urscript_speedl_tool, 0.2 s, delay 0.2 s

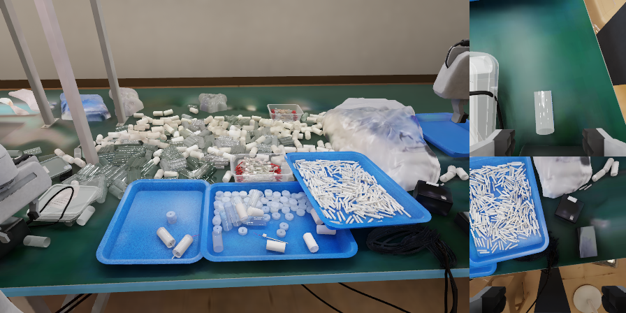R 445 196 457, 0 100 -3, 100 0 -8, 78. L -459 436 436, 15 99 -8, -19 -5 -98, 56. Camera 498, 0 52 86, 100 0 0

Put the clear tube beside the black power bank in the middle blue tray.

speedl(in_tool([0.000, 0.000, 0.000, 0.00, 0.00, 0.00]), a=5) # right
rq_move(0) # right
speedl(in_tool([0.001, -0.001, 0.001, -0.01, -0.01, -0.01]), a=5) # left
rq_move(67) # left
